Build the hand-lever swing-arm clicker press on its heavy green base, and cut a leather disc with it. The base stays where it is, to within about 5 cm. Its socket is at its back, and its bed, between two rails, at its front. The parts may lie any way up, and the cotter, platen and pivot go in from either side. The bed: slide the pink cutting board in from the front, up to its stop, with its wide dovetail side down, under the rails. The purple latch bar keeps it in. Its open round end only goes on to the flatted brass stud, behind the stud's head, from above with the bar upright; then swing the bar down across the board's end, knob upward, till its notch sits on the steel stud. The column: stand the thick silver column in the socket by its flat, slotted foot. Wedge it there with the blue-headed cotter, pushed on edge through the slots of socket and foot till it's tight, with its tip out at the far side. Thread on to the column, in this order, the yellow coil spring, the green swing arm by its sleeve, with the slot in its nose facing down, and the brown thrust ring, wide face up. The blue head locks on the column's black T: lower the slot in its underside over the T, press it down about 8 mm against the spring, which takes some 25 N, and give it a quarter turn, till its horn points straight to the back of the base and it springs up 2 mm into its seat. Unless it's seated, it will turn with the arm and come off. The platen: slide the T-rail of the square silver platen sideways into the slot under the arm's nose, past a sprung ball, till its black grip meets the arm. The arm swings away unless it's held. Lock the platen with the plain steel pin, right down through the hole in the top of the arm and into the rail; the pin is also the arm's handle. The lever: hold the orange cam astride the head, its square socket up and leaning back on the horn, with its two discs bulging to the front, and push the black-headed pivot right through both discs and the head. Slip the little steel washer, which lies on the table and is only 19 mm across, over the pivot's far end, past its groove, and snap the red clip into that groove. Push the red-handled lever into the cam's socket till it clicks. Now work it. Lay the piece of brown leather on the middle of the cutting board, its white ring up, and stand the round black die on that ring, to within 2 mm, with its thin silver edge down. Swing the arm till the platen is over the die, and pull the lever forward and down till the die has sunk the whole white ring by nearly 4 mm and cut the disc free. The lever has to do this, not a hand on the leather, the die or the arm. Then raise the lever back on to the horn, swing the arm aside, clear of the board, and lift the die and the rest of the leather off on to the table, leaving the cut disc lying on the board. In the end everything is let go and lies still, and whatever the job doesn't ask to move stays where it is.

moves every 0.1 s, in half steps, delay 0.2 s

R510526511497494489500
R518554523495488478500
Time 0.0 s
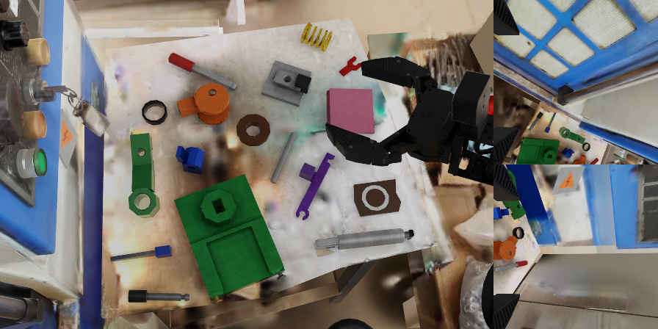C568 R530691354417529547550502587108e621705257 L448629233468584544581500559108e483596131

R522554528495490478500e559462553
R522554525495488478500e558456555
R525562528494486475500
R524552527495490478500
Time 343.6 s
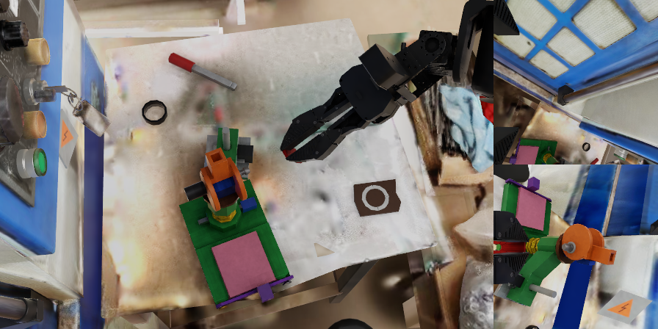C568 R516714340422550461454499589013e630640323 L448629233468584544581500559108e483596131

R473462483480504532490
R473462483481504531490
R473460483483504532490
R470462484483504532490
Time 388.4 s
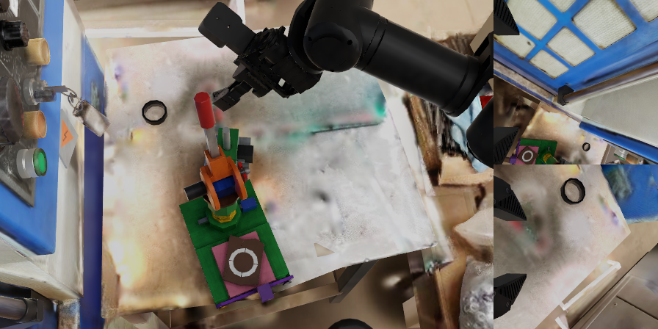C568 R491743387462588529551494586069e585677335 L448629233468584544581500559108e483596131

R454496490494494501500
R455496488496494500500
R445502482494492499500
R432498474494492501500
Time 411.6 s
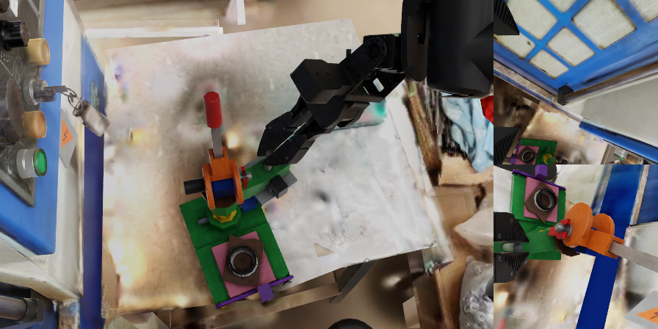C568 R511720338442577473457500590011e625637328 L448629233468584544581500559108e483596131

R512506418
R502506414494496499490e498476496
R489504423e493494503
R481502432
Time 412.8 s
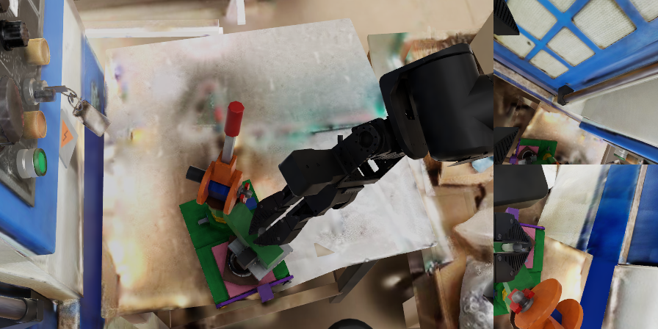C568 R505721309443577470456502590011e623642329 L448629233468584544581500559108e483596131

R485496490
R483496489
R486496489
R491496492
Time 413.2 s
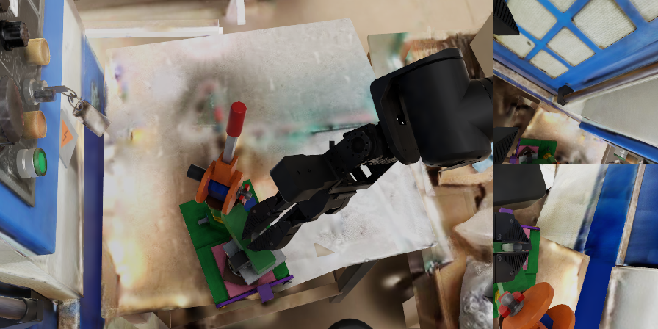C568 R502721307443577470456503590011e622648330 L448629233468584544581500559108e483596131

R492496495
R492496495
R490496494
R490496494
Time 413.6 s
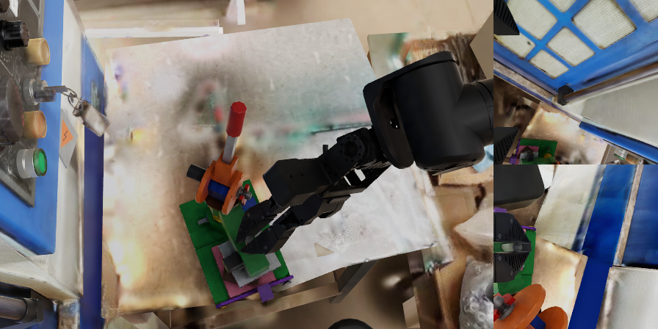C568 R501721306443577470456502590011e620653331 L448629233468584544581500559108e483596131

R490496494
R492496495
R493496496
R497496498
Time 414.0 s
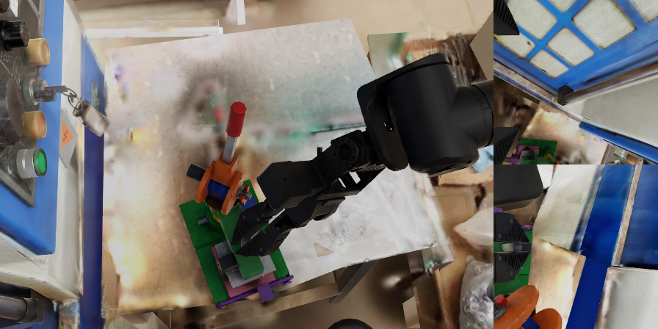C568 R499721305443577470456502590011e619656331 L448629233468584544581500559108e483596131

R498496499
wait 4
R499496497
R499494497
R504494500
R510496504
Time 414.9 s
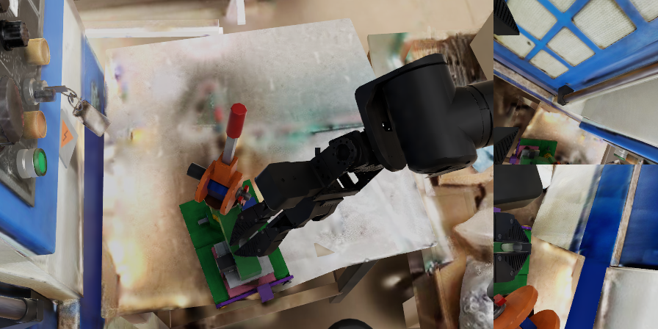C568 R499721305443577470456502590011e618656331 L448629233468584544581500559108e483596131

R511498505
R510498506
R512498507
R512498507
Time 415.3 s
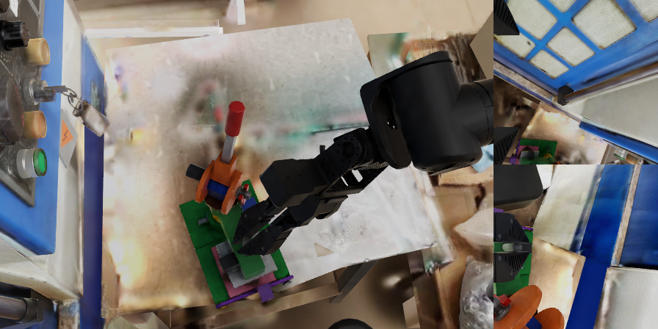C568 R500720306443576470456503590011e620652331 L448629233468584544581500559108e483596131

R512500507
R512500507
R514500508
R512504510
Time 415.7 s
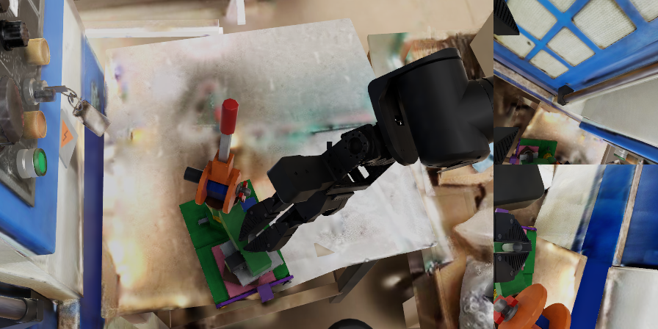C568 R502720307443576470456502590011e622647330 L448629233468584544581500559108e483596131

R512504510
R512504510
R514504511
R513504513
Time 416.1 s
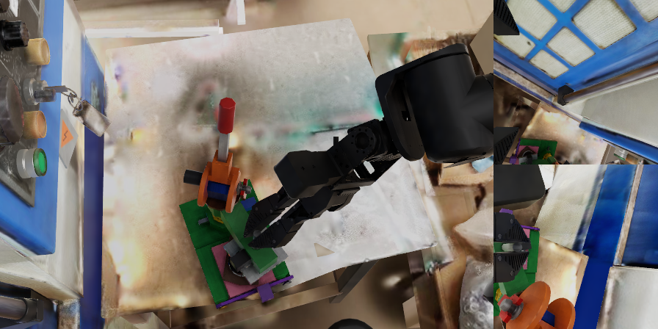C568 R504719308443576470456502590011e623641329 L448629233468584544581500559108e483596131

R513506513
R512506510
R522504525
R528504534
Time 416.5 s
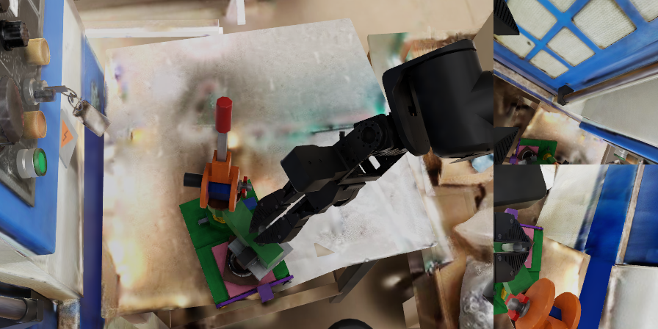C568 R506719310443576469456502590011e624636328 L448629233468584544581500559108e483596131

R523506531
R516504527
R514504527
R512504529
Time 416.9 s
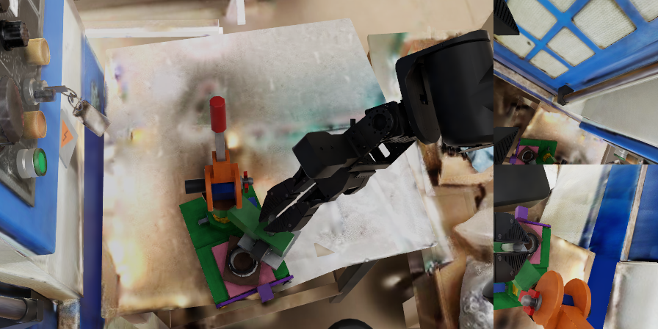C568 R510719314443576469455503589011e625630326 L448629233468584544581500559108e483596131

R510502525
R507502519
R505502518
R505502518
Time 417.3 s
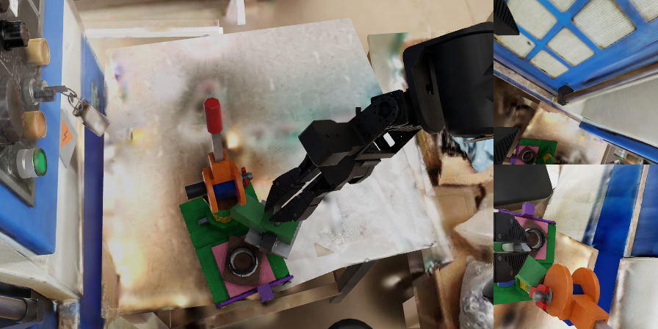C568 R512720318443576469456503590011e625628326 L448629233468584544581500559108e483596131

R506502520
R506502520
R504502517
R503502511
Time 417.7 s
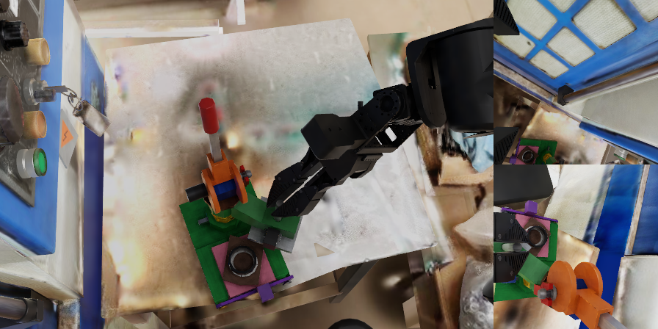C568 R513720320443576469455503589011e625627325 L448629233468584544581500559108e483596131

R502502508
R502502508
R502502508
R502502508
R500502507
R500500504
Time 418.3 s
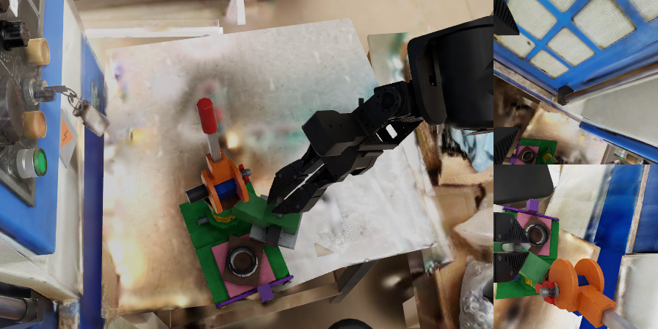C568 R513720321443576469456503590011e625627325 L448629233468584544581500559108e483596131

hold
hold
R493500484
R486498465
R477494450
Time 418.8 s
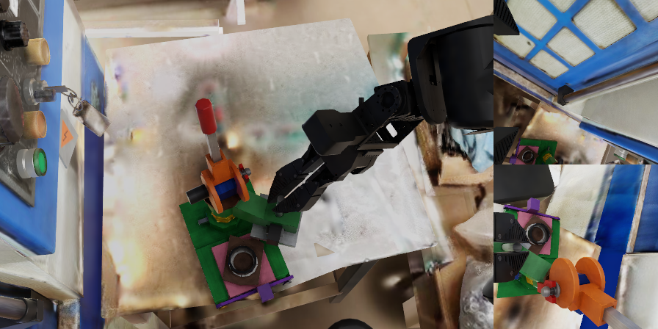C568 R513720321443577471457502590011e625628326 L448629233468584544581500559108e483596131

R472494447
R472492459
R476494471
R477494476
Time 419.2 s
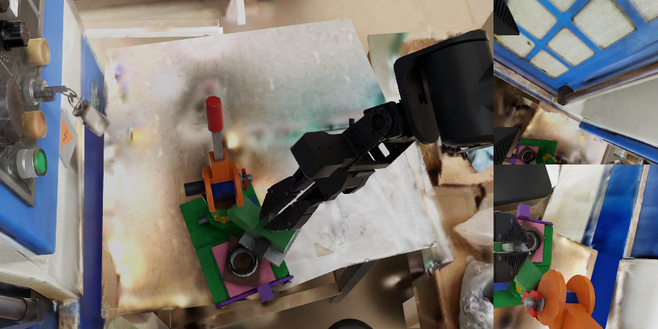C568 R509720313444577470456503590011e624633327 L448629233468584544581500559108e483596131

R477494476
R481496481
R484496488
R486494492
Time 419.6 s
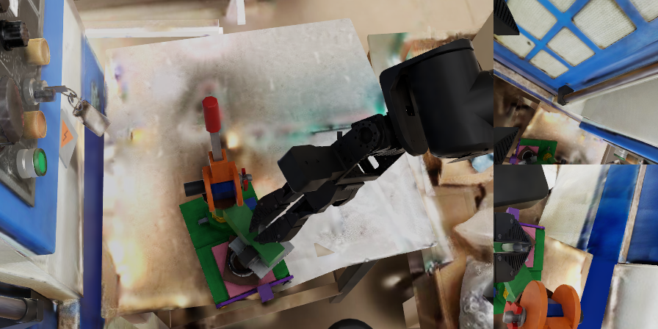C568 R505720309444577470456503590011e623641329 L448629233468584544581500559108e483596131

R486494492
R486494492
R485494490
R484494492
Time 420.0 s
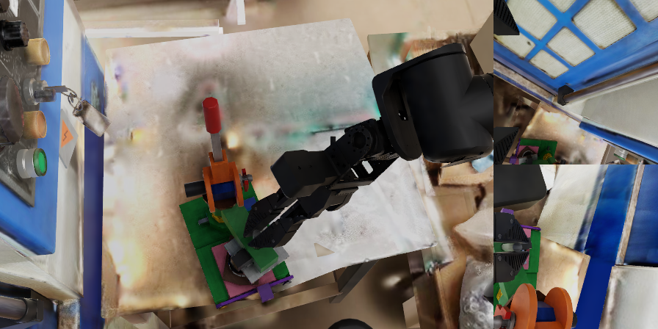C568 R503720308444577470456503590011e622646330 L448629233468584544581500559108e483596131

R485494493
R487494494
R487494494
R487494494
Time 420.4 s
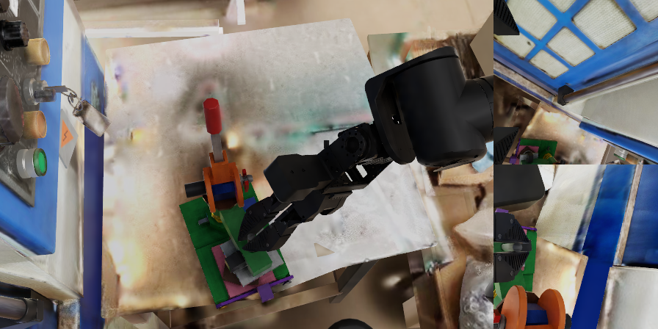C568 R501720306444577470456503590011e620652330 L448629233468584544581500559108e483596131

R487494494
R485494493
R485494493
R489494495
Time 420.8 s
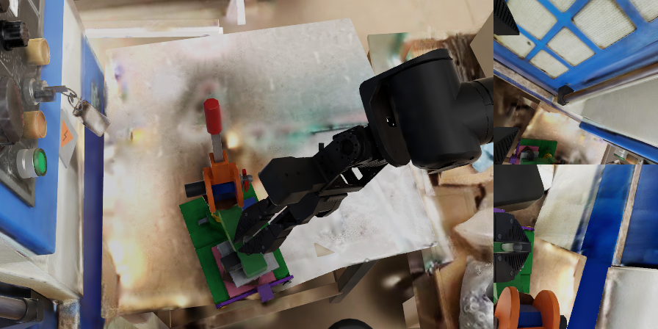C568 R500720306444577470456503590011e619656331 L448629233468584544581500559108e483596131

R494494499
R496496500
R496496500
R496496500
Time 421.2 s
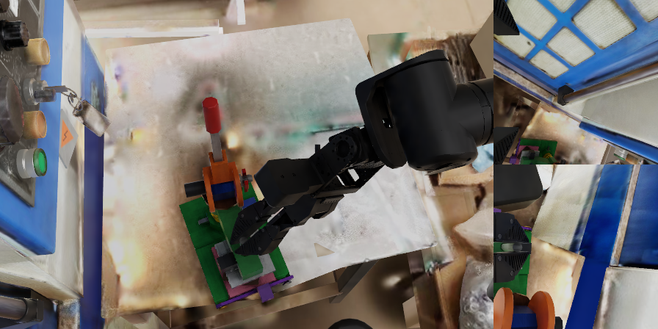C568 R499719305443577470456503590011e617659331 L448629233468584544581500559108e483596131

R496496500
R496496500
R497496498
R498496499
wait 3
R490498496
R480498494
R474498493
R475498494
R486498496
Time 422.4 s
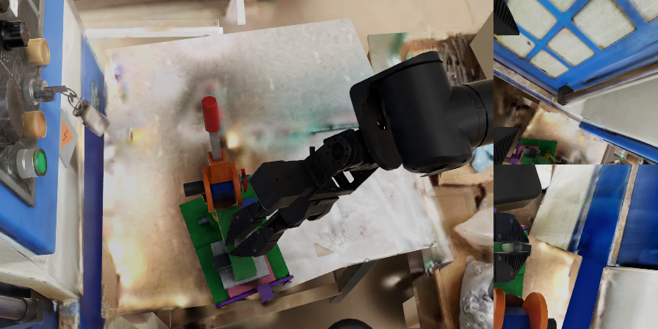C568 R496719304443577470456503590011e615662332 L448629233468584544581500559108e483596131

R494500499
hold
R506502501
R512502503
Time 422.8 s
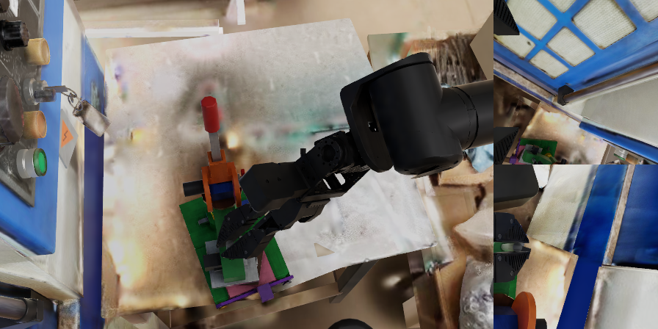C568 R494719304443576470456502590011e613665332 L448629233468584544581500559108e483596131

R517504503
R516502505
R516502505
R516502505
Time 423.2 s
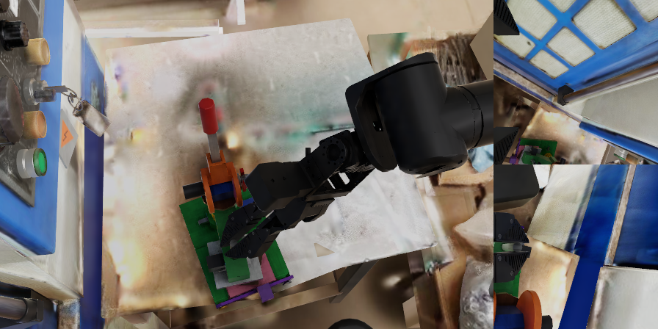C568 R496719304443576470456503590011e615662332 L448629233468584544581500559108e483596131

R513502506
R508500503
hold
hold
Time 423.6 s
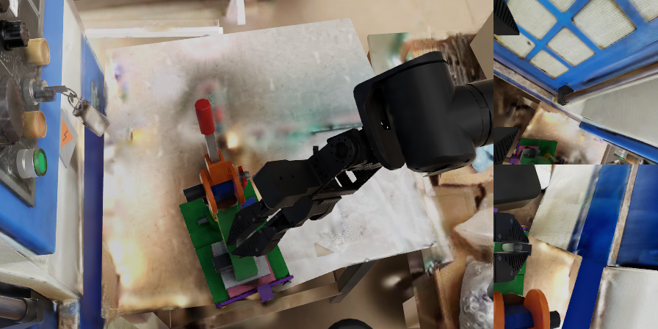C568 R498719305443576470456503590011e617658331 L448629233468584544581500559108e483596131

hold
R505500503
R508502505
R505502503
hold
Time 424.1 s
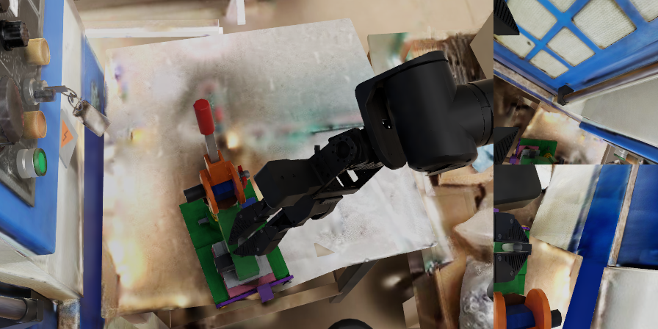C568 R499719305443576470456503590011e618658331 L448629233468584544581500559108e483596131

R502500501500500500514
R502500501500500500509
R502500501500500500506
hold
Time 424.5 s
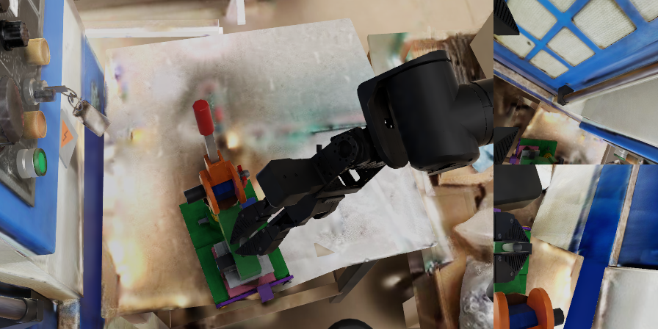C568 R499720305443576470456503590018e619656331 L448629233468584544581500559108e483596131

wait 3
R500498500
R500496500
R510464506
R521432511
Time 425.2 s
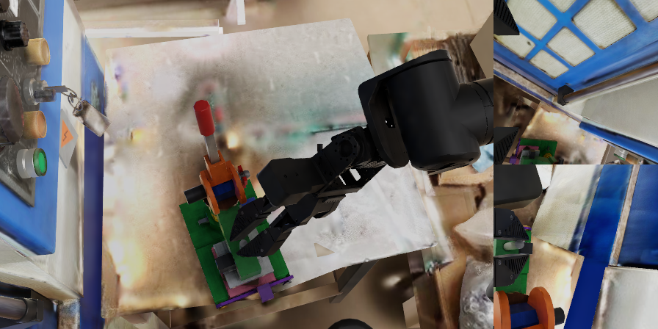C568 R499719305443576470456503590018e620653331 L448629233468584544581500559108e483596131

R521414534502490501500
R523414545496478500500
R518412566494476501500
R513412570491474504500
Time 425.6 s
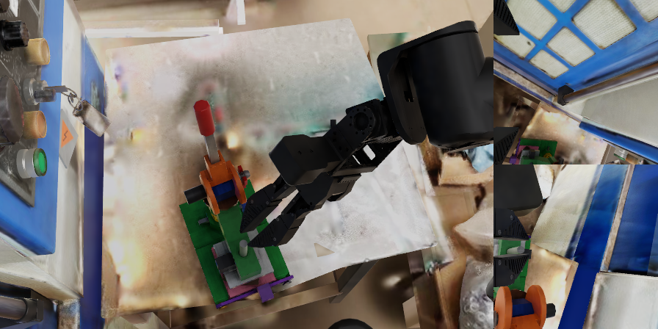C568 R504704308447575461447507585018e622643330 L448629233468584544581500559108e483596131

R504412573486478510500
R492414577482486517500
R487430570482492517526
R483442560482496517526e465568514
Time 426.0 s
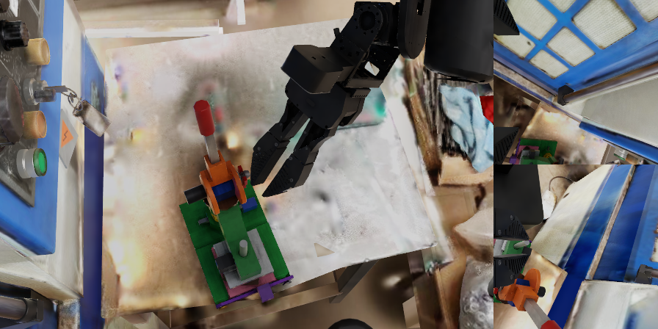C568 R507687321452568445432512573018e620646331 L448629233468584544581500559108e483596131

R474448560482494522520e452574517
R465448568481492526508
R454458558485488528500
R447466547489486529500
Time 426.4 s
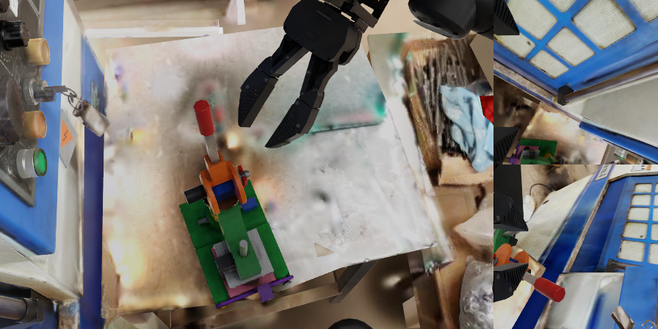C568 R503675334447553434427510567044e611659334 L448629233468584544581500559108e483596131

R461480525493490519500
R461492506494492513500
R454498497494490513500e455510507
R458510481496494507500e475504506
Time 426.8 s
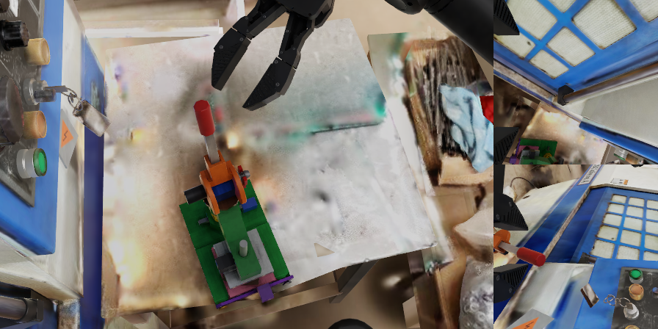C568 R495669341445541427421501561044e599667337 L448629233468584544581500559108e483596131

R471518475
R482518472
R490514482
R492514483
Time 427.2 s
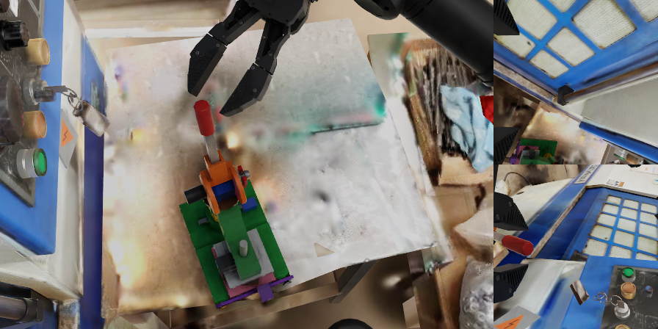C568 R488670337445538426419498559044e595669337 L448629233468584544581500559108e483596131

R489514484
R490514482e503492502
R491514485e506490501
R493512489
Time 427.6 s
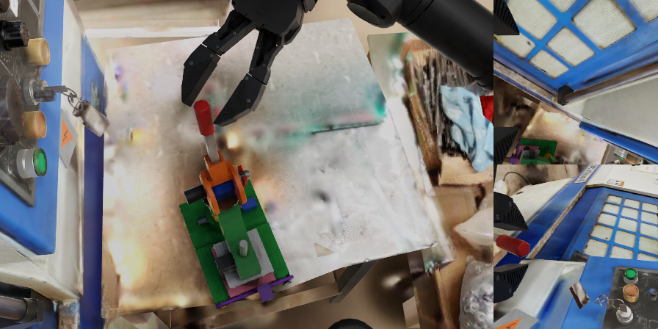C568 R487672334445537425419499559044e595669337 L448629233468584544581500559108e483596131

R492510486
R492510486
R495512490
R497510493
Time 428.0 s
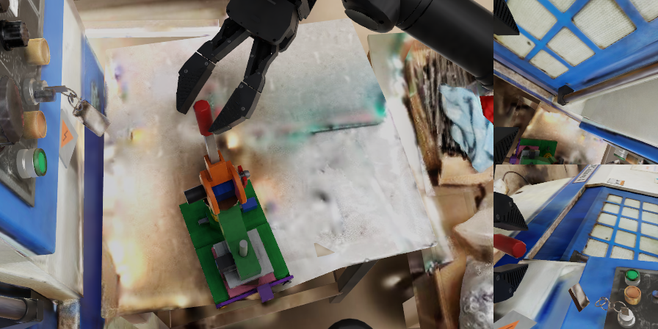C568 R485672333445538426419498559044e595668337 L448629233468584544581500559108e483596131

R499508494
R499508494
R498508496
R498508496
R498508496
R499508497
R499508497
R499508497
R499508497
R499508497
R498504499
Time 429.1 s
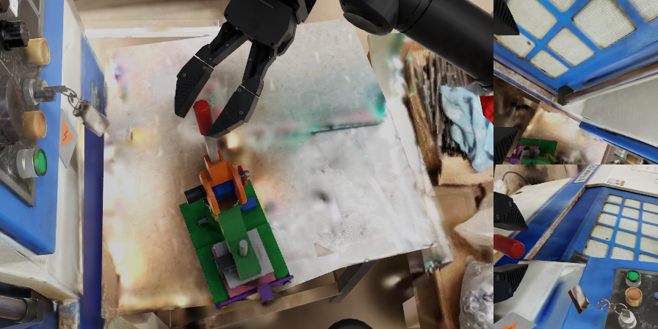C568 R485673332445538425419499559044e595669337 L448629233468584544581500559108e483596131

hold
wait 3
R504498486
R509494475497502501500
R518488460
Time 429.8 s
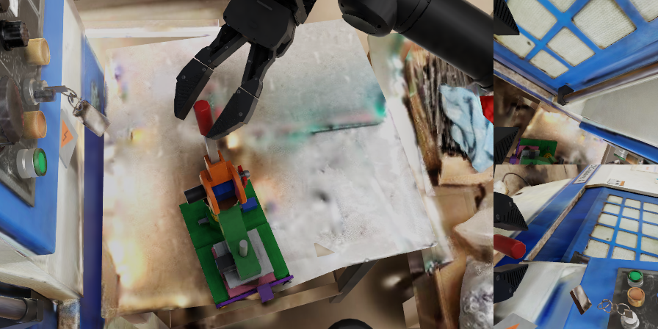C568 R485674331445538425419500559044e597668337 L448629233468584544581500559108e483596131

R525482452
R528484444
R527490442
R528496440
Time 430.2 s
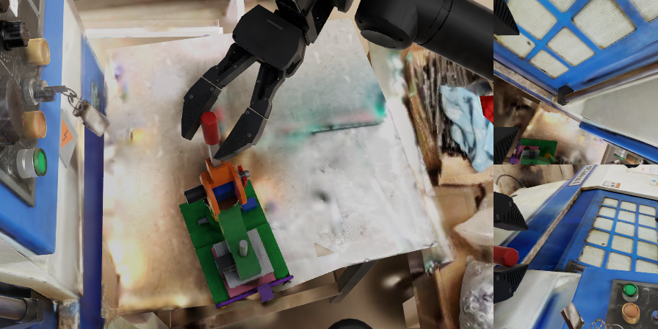C568 R489671321445536425420501560044e604666336 L448629233468584544581500559108e483596131

R529500438503496499500
R529506438e540478485
R528510437
R528516437
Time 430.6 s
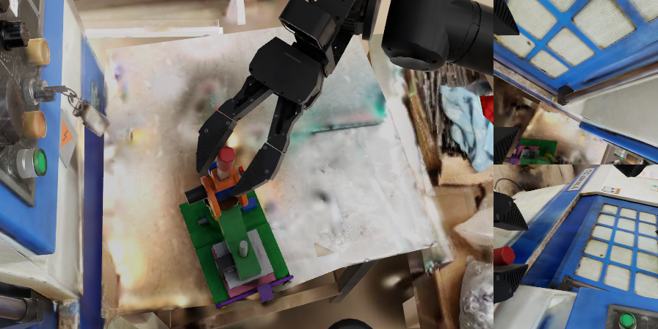C568 R494672309445537425419500559045e613660333 L448629233468584544581500559108e483596131

R529522438
R530530441499496497500
R527534446e516396493
R518524464
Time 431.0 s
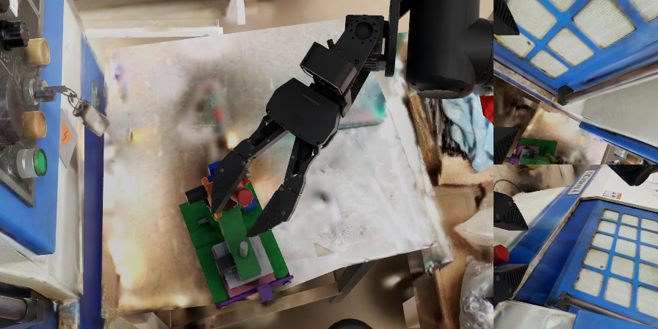C568 R498675297445537425419500559045e620649330 L448629233468584544581500559108e483596131

R516526470
R514524474
R513518480
R511516483
